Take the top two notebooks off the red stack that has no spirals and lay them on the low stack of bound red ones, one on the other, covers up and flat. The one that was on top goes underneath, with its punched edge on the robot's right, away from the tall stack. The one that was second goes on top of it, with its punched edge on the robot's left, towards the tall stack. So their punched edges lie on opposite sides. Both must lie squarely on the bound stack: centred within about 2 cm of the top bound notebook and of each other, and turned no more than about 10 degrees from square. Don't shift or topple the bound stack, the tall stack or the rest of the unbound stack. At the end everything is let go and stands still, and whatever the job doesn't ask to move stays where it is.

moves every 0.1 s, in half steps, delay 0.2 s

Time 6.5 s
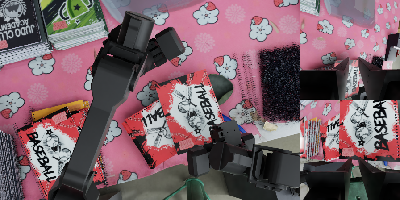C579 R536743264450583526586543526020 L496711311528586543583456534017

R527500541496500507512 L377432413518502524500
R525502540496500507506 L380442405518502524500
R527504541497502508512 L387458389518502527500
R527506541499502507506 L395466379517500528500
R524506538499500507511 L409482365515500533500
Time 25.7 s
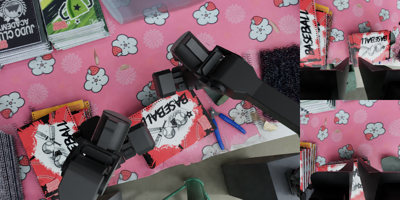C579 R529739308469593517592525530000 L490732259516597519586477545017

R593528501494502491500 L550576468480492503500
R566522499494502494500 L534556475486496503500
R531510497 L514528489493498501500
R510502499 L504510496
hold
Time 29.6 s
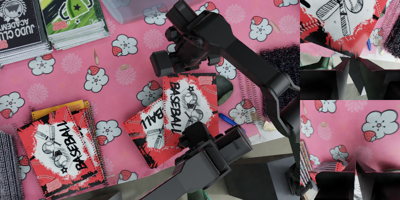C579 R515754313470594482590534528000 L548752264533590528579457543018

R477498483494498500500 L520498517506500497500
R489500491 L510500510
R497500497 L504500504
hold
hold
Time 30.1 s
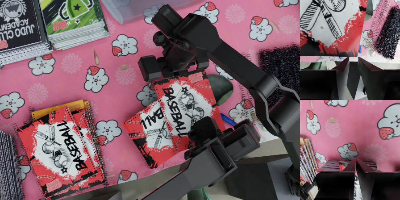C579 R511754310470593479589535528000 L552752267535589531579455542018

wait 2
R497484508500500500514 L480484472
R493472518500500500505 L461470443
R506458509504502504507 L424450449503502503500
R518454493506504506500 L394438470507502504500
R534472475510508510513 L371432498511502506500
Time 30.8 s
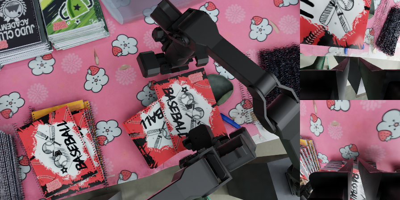C579 R511749312469593479589536528001 L544746260534589531579455542018

R547486462514510514506 L366434512513502504500
R555500456515512516512 L363434520514502506500
R554500458517512514507 L363434520514502509500
R555504456515512513511 L364432519515502510500
R555504456517512514506 L361432519515502510500
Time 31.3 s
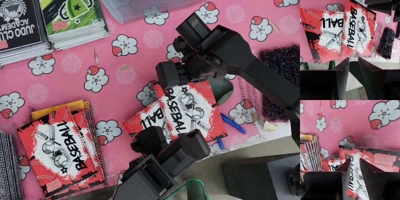C579 R522744303458590493587542525023 L511728262531586540582455535018

R554504458515512516511 L363432518517502514500
R554504458515512516506 L363430515518504516500
R554506458517512514511 L363430506520502520500
R555508456517512514506 L360428501521502524500
R551510461514510514510 L367430477522502534500
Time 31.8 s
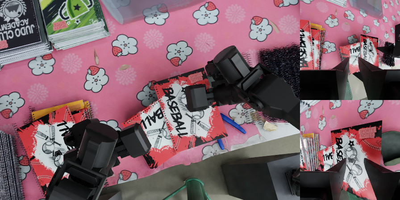C579 R536745292447584511584550523038 L476711267522583551587460527018

R548512464513510513505 L369432458522500543500
R533514473508508509506 L399446426520500548500
R521516482506506506500 L421458406515498550500
R510508493 L455476415508498540500
R504504499 L472486432505496528500
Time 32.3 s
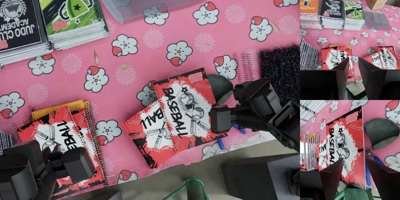C579 R545747284441578523581555521049 L448695253495576565597488522018

L490494465503498514500
L497500489
hold
hold
hold
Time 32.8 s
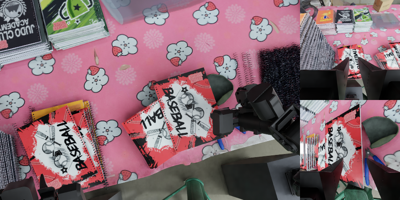C579 R546748284441577523581555521049 L445693244484572568597500523018

hold
R487516504
R474532511
R467536513
R466532508
R480512503500500500493
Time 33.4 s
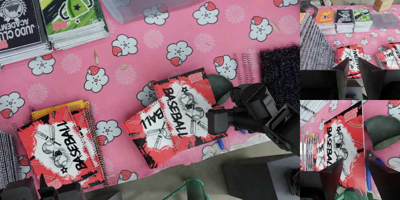C579 R541753286441577523580555522049 L445693244484572568597500523018

R496498501500500503493
R501476501497500508484
R501466499494500511488
R499474499497500508493
R500494497
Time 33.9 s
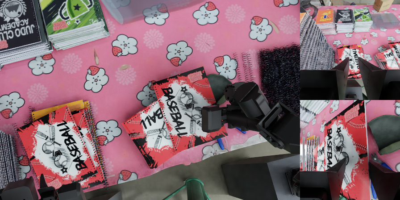C579 R539750287437574523578560520031 L445693244484572568597500523018

hold
hold
hold
R497476500499500507489
R493454499496500513489
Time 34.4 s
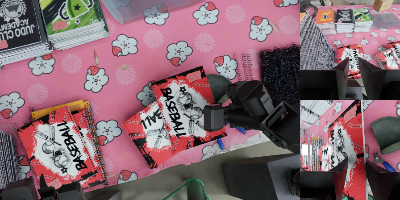C579 R539749286436574522577560520030 L445693244484572568597500523018

R486440497496500518485
R482444493493500518492
R479452493494500517492
R476458493494500514500
R482472496497500508491
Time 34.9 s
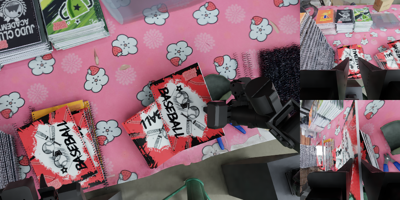C579 R535736285426565520567572517008 L445693244484572568597500523018

R487480496499500507494
R496484499
R497482500
R493464499
R489450497
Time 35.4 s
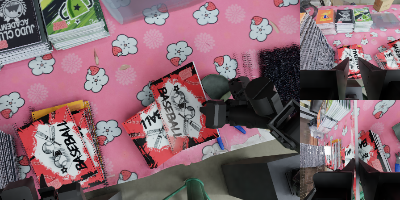C579 R533732285424562519565575516003 L445693244484572568597500523018

R493464499
R499488501
hold
hold
hold
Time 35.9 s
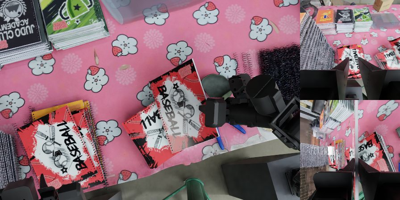C579 R531726284424562519565575516003 L445693244484572568597500523018

hold
R468494490499498501497
R435490480499496504497
R396486468497492506497
R376486465499492507497
R366486461497492508498
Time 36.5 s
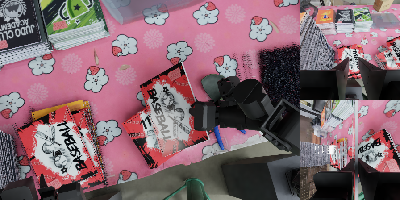C579 R520725281422561516563576517003 L445693244484572568597500523018

R367488462497492508498
R367492462497492508498
R367494462497492508498
R366496464497492508498
R366498464497492508498
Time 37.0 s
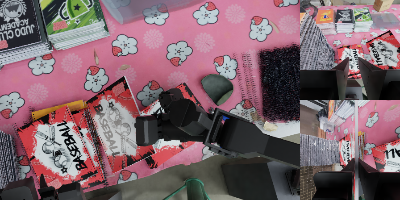C579 R486724271418556509557580520003 L445693244484572568597500523018

R374500464497492508498
R383504467496492507498
R411502475497494506498
R435500483499496504498
R469502491
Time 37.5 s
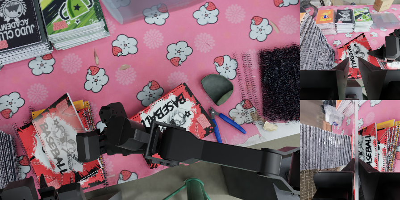C579 R456726263414552502551583522003 L445693244484572568597500523018

R490500499
hold
hold
hold
hold
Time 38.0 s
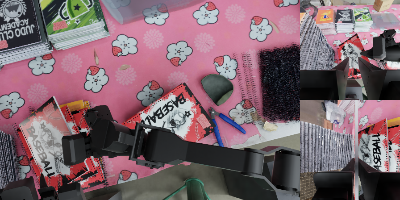C579 R452727262414551501550584522003 L445693244484572568597500523018

hold
R499520493
R497540486
R497540489
R496528493
R493508499501500499519
R494506497501500496519
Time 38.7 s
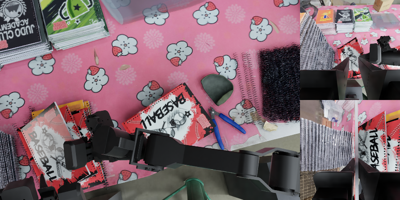C579 R451732260414551501550584522003 L445693244484572568597500523018

R496510499504500490533
R499514499507500484514
R499522499511500477521
R499530499514500475510
R500540500517500469506
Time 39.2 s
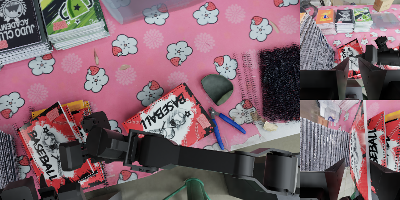C579 R451735260419559503558578526045 L445693244484572568597500523018

R503548500517500466500
R503548500517500469500
R501544499516500473500
R510524507509500486500
R523510511
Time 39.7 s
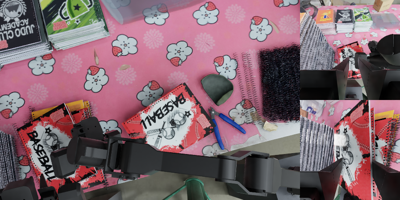C579 R451745260437576512574556536051 L445693244484572568597500523018

R532504519
R538502521
R542486520
R545468523
R528476514
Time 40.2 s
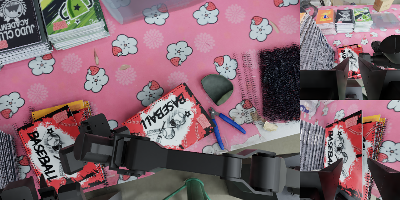C579 R459745264438577513576554537051 L445693244484572568597500523018

R510492504
R501504499
R501504499
R500504500
R501504499
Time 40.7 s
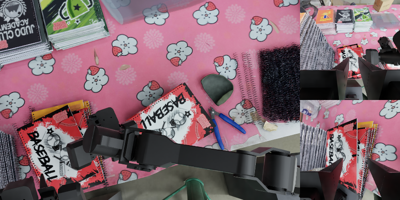C579 R462741265438577513575554537051 L445693244484572568597500523018

hold
hold
hold
hold
R527484496
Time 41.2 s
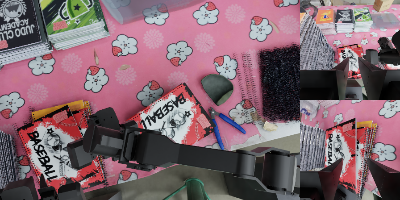C579 R462741265438578513576554537051 L445693244484572568597500523018

R551468492
R582448484
R601436482
R586448485
R558464490
R525486494
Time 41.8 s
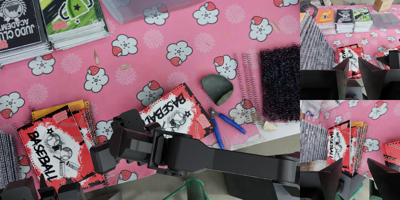C579 R482728262438577513575555537051 L445693244484572568597500523018

R509498497
hold
hold
hold
hold
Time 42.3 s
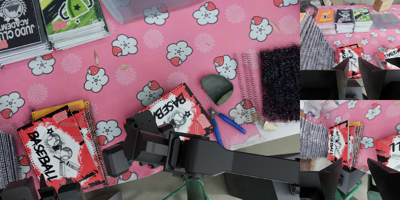C579 R484726262438577513575554537051 L445693244484572568597500523018

hold
hold
hold
hold
hold
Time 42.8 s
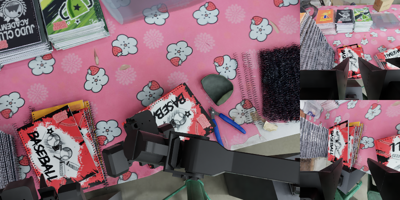C579 R484726262438577513575554537051 L445693244484572568597500523018

hold
hold
hold
hold
hold
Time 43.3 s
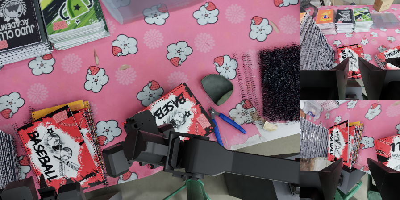C579 R484727261438577513575554537051 L445693244484572568597500523018

done
